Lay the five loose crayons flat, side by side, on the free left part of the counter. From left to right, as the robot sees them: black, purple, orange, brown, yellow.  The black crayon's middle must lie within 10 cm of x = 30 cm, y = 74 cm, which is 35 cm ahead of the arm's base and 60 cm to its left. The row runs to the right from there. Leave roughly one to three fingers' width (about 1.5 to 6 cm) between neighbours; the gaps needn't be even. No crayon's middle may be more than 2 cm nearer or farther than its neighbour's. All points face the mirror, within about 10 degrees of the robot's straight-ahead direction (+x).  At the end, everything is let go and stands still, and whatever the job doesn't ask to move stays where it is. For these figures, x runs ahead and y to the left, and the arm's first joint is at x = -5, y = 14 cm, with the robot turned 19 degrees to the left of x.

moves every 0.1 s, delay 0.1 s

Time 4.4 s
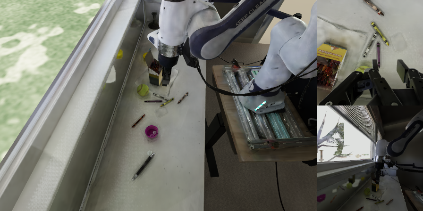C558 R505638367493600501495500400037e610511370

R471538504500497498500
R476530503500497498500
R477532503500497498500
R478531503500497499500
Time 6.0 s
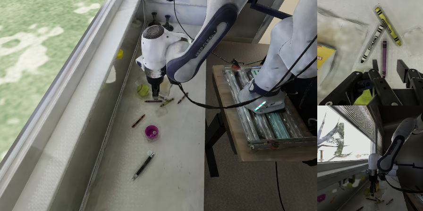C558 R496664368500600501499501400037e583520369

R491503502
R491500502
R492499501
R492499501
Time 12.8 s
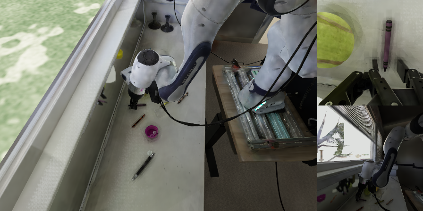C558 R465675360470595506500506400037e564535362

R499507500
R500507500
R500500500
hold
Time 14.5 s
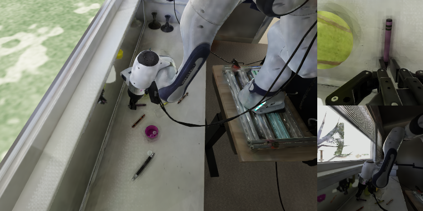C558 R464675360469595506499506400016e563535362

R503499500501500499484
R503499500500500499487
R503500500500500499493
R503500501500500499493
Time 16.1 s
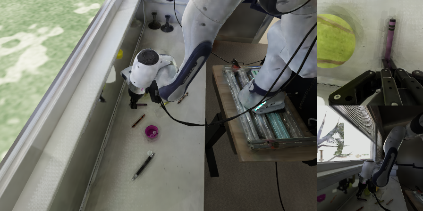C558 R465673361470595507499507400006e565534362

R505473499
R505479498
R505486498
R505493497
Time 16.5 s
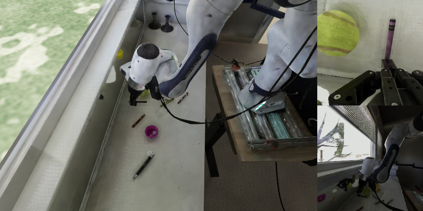C558 R465667361470595507498507400006e568530363

R504497498
R503498498
R501497498
R500497499
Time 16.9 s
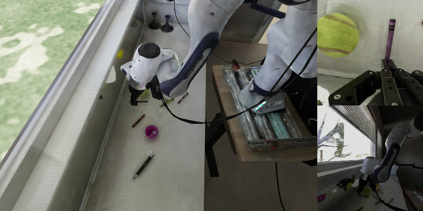C558 R467667361470595507498507400006e569530363

R499497500
hold
hold
hold
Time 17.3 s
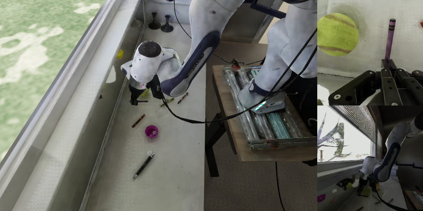C558 R467666361470595507499507400006e570529363

hold
hold
hold
hold
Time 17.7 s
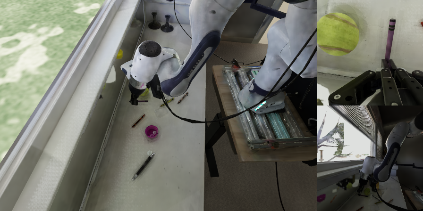C558 R467666361470595506500507400006e570529363

hold
R504490490500502500493
R508478480499503500493
R514474467499504500493
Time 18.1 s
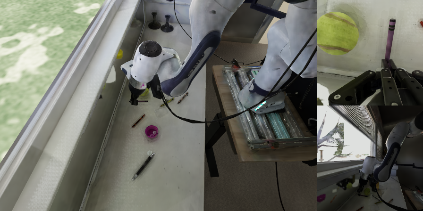C558 R467665360469595506500506400006e571528363

R520474460499506500493
R526478458500507498493
R522486471500506498493
R522490472501507497493
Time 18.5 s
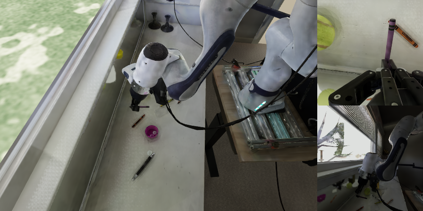C558 R470659347467594505499504400006e576525359

R521492473501507498493
R523493467501507498493
R519494474501506498493
R520495472501507498493
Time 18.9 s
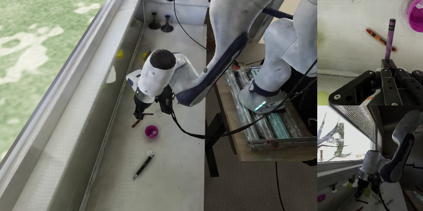C558 R475657336468595505496504400006e580523356

R520495471501507498493
R521495466501507498493
R517496474501506498493
R518497473501507498493
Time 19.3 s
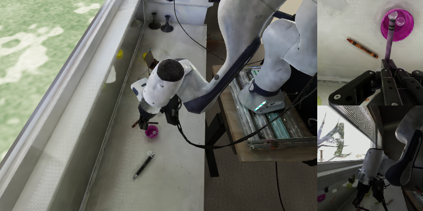C558 R480656326468595504494503400006e583522353

R518498472502507499493
R520499467502508499493
R516498474502507499493
R516499472501507499493
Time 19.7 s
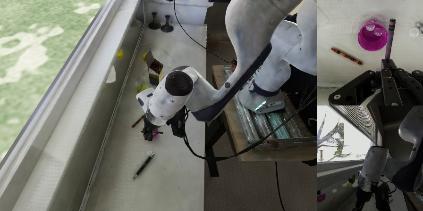C558 R485657315469595505491502400006e585522350

R515500471502507499493
R516502467502507499493
R511501473502506500493
R510504471502507500493
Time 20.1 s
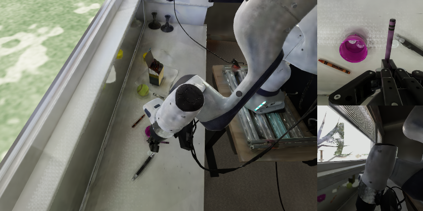C558 R491657305470595504489501401006e586522347

R509507468502507500493
R510510463502507500493
R505510470503506500493
R505515469503507500493
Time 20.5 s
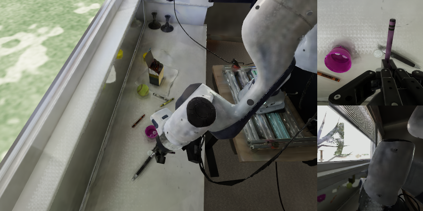C558 R497658295470595504486500401006e588522344

R505518467503508500493
R503517472503507500493
R502520472503508500493
R500521475502508501493
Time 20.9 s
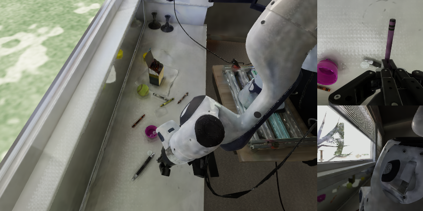C558 R501662287470595504483499401006e587524339

R498518481502507501493
R496519485502507501493
R495519487502507501493
R494516489502507501493
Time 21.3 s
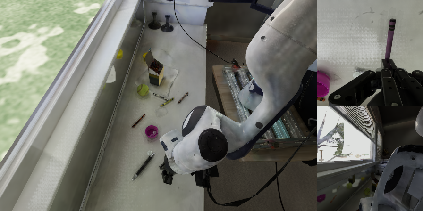C558 R503666282471596505480499402006e586527335

R493516491502507501493
R492515492501507502493
R492514493501507502493
R492514494501506502493
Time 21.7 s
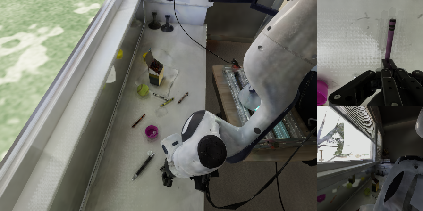C558 R503670281472596507476500403006e585529332

R491513494501504502493
R491511494501503502493
R490509494501503502493
R490507494501503502493
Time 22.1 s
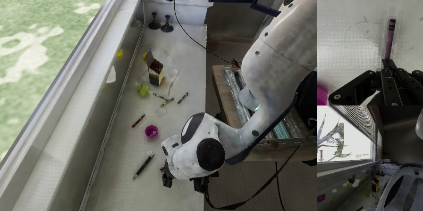C558 R504672281472596507475500403006e584530331

R490506494501503502493
R491505494500503502493
R491505495500503502493
R493505495501503502493
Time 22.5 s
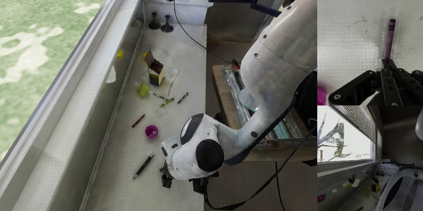C558 R503673280472596508474500403006e584531330

R495505496
R497504498
R499502500
R500501502500500500518
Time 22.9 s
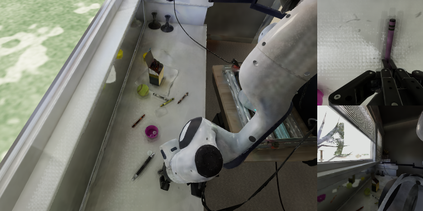C558 R501675279470595509472500404006e583533328

R500500502500500500518
R501499502500500500518
R501498502500500500508
R501498502
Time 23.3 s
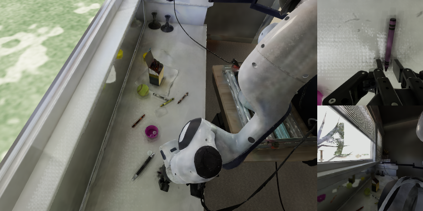C558 R501675279470595509472500404025e583534327

R501498502
R501498502
R502498501
R502498501
R502498501
R502498501
R502498501
R502498501
R502498501
R502498501
R502498501
R502498501
R502499501
R502499502
R502500502
R502500502
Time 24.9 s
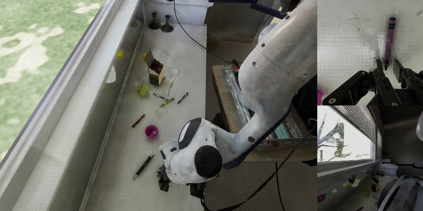C558 R501675279470595509472500404025e583533328

hold
hold
hold
hold
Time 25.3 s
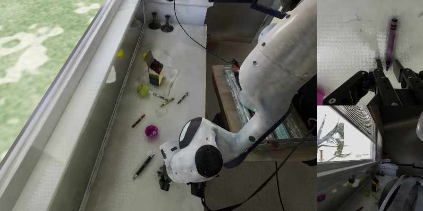C558 R501675279470595509472500404025e583533328

hold
R499492500
R499483500
R500471508500501499500
R501462518500502497500
R502463533500503496513
R504468542500503495513
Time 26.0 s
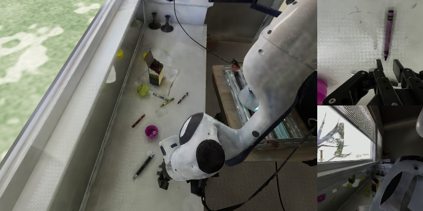C558 R500667281470595508470499405026e585529332

R506474547500502494511
R508481549500502494500
R509485549500502494500
R509488549500502494500
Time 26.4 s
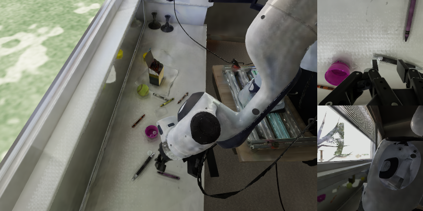C558 R499660294472596509467499406038e588523341

R508490549499502494500
R507491549499502494500
R505491549499502495500
R504493534499501496500
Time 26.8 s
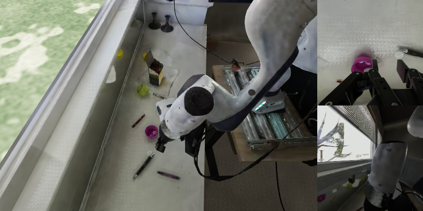C558 R500657309476597509464500407038e591519349

R504494533499501496500
R503495535498501496500
R502496542498502496500
R501496532498501497500
